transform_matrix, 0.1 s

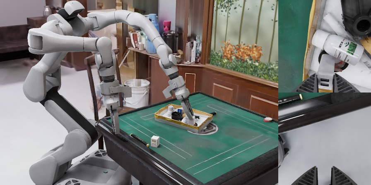R 446 -390 150, 14 -4 -99, 62 -78 11, 22. L 713 47 77, 47 -9 -88, 5 100 -8, 24. Camera 1032 -1661 847, -33 88 -34, 94 35 0
right matrix: 0.772 0.621 0.136 0.446 0.631 -0.775 -0.038 -0.390 0.082 0.115 -0.990 0.150; gripper: 0.022
left matrix: -0.881 0.046 0.470 0.713 0.004 0.996 -0.090 0.047 -0.473 -0.077 -0.878 0.077; gripper: 0.024

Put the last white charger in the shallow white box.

right matrix: 0.772 0.621 0.135 0.446 0.630 -0.776 -0.037 -0.390 0.081 0.114 -0.990 0.150; gripper: 0.023
left matrix: -0.878 0.048 0.476 0.714 0.006 0.996 -0.090 0.046 -0.479 -0.076 -0.875 0.074; gripper: 0.000
